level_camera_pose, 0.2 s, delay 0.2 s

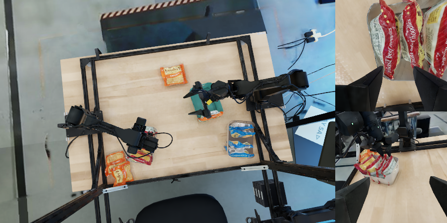R 99 1196 208, -88 37 -29, -24 18 95, 79. L -147 1315 82, 0 99 17, -29 16 -94, 40. Camera 1448, 0 99 15, 100 0 0
R525799302412537471476518595079 L463829270500599517471516406040

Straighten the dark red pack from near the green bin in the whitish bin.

R525799302412537471476518595080 L462827264498599513474512404040
